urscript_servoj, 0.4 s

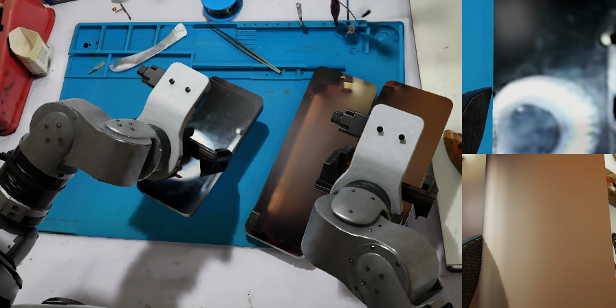R joints 4 -47 -4 -38 95 39 -70, 241 -246 78, 63 -27 -73, -40 -92 -1, 78. L joints -52 10 -31 3 -101 74 80, 286 -33 59, 43 -22 -87, -49 -87 -2, 78. Camera -1 -207 707, 38 19 -91, 6 -98 -18
servoj([0.0722, -0.8159, -0.0740, -0.6705, 1.6663, 0.6843, -1.2278]) # right
rq_move(13) # right
servoj([-0.9035, 0.1691, -0.5455, 0.0589, -1.7622, 1.2849, 1.3905]) # left
rq_move(14) # left

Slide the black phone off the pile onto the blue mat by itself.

servoj([-0.1518, -0.6095, 0.1525, -0.6426, 1.6055, 0.7045, -1.4802]) # right
rq_move(68) # right
servoj([-0.8084, 0.3010, -0.5265, -0.0164, -1.5217, 1.3154, 1.0466]) # left
rq_move(69) # left
